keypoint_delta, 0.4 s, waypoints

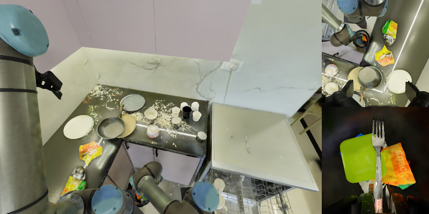R -233 1673 372, -2 100 1, -100 -2 -7, 23. L -407 336 362, -4 99 12, -99 -3 -10, 87. Camera 935, -1 74 68, 100 2 0

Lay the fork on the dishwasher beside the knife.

R501493498478500499523501502 L500500500496500499505500500
